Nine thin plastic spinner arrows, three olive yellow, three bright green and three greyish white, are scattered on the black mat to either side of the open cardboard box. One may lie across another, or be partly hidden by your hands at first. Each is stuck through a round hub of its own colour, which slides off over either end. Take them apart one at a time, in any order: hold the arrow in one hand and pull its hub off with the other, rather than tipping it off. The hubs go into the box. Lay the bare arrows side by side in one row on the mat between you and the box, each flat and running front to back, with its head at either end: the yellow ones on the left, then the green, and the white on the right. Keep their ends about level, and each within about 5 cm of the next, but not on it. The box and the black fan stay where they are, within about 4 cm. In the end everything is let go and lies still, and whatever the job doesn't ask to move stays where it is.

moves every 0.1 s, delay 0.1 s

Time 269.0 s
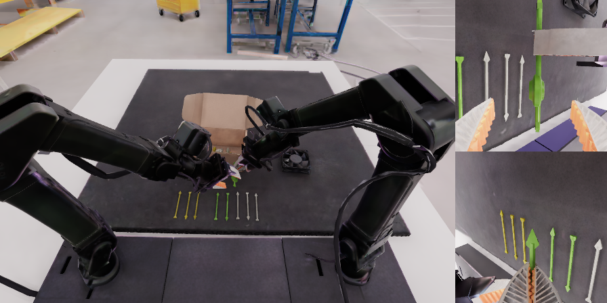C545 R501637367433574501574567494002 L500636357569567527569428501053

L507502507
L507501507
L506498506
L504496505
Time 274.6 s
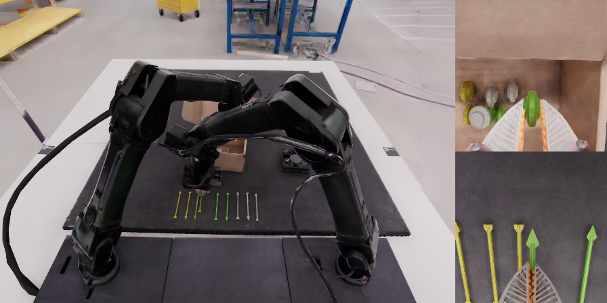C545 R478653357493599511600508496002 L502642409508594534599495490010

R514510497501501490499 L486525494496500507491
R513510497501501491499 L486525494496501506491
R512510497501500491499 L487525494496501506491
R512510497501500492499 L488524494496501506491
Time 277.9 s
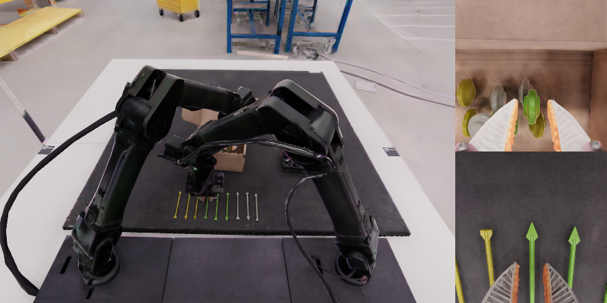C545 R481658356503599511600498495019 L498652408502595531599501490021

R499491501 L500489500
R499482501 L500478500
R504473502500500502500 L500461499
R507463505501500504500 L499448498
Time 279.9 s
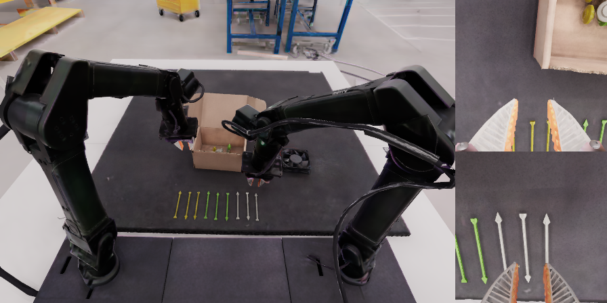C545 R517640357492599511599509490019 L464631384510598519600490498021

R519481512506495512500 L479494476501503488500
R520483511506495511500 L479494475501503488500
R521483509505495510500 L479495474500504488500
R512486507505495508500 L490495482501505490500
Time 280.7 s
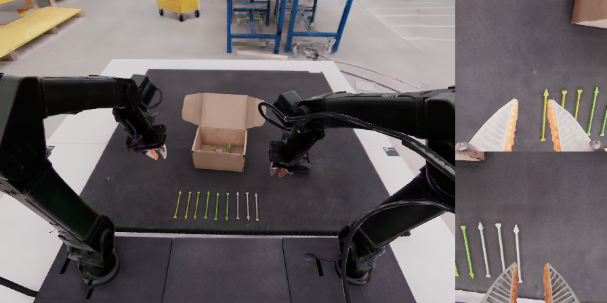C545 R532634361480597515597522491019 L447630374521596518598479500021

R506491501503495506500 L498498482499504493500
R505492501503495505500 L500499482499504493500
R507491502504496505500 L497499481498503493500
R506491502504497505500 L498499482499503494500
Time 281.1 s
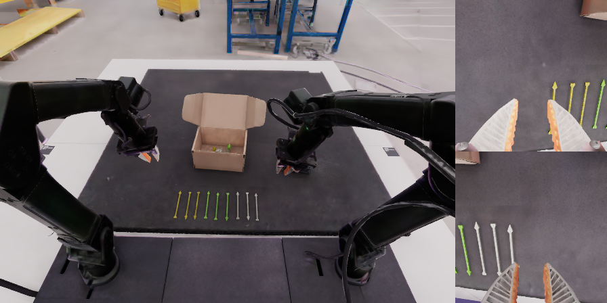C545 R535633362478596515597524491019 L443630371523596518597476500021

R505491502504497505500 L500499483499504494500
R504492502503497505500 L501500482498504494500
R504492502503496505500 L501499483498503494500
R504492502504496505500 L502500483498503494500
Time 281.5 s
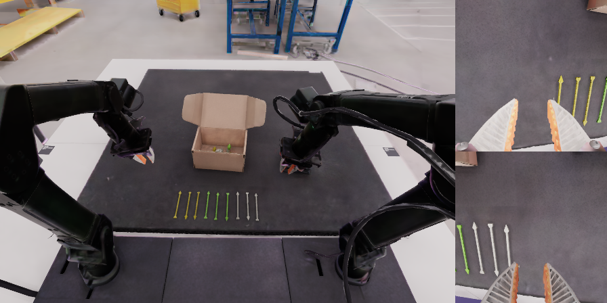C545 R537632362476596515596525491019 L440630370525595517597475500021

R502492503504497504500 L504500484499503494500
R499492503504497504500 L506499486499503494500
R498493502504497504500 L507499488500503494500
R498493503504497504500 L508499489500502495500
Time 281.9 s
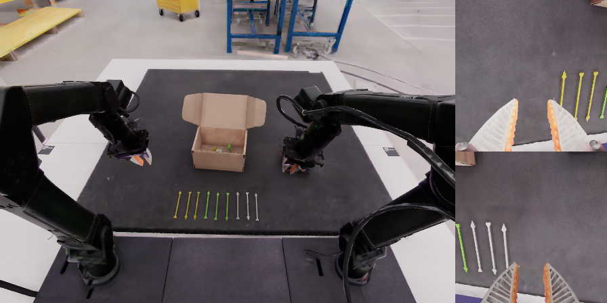C545 R538631362475596515596526492019 L439630368525595516597474499021

R498493503504497504500 L508499489500502495500
R498493503504498504500 L508499490499502495500
R498494503504498503500 L507498492500502496500
R498497502503499502500 L505499495499501497500
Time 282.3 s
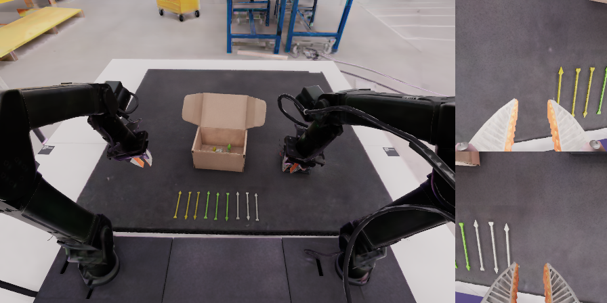C545 R538630362473595516596528494019 L440630367528595516596472498021

R499499502 L503500496
R500500502 L502501498
R500499503 L500501499
R500499503
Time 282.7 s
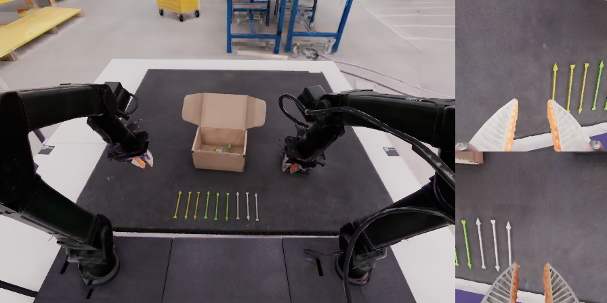C545 R538630361472595516596529495019 L441629366530594515595470498021

R499499503
R499499503
R499499503
R499499503
R499499503
R499499502
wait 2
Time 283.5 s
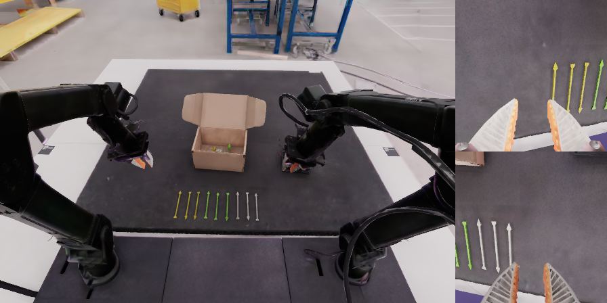C545 R538630362472595517596529495019 L441630365530594515595470498021

hold
hold
hold
hold
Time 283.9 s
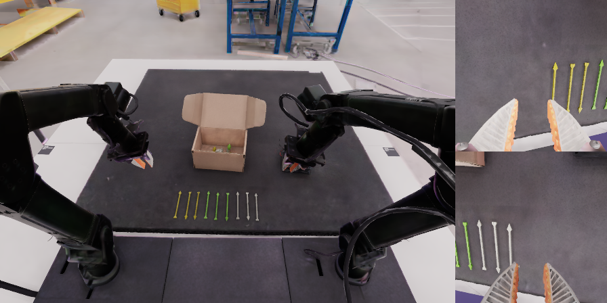C545 R538630362472595517596529495019 L441630365530594515595470498021

hold
hold
hold
hold
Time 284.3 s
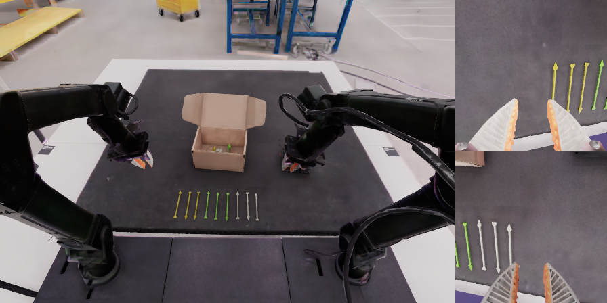C545 R538630362472595517596529495019 L441630365530594515595470498021

hold
hold
hold
hold
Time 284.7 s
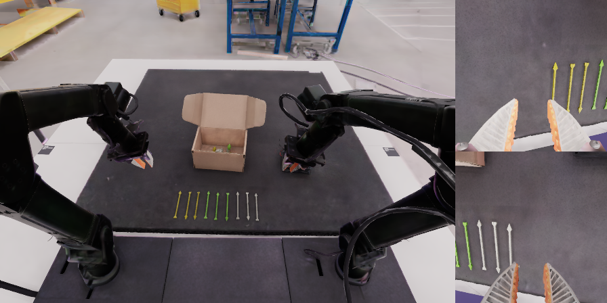C545 R538630362472595517596529495019 L441630365530594515595470498021

done
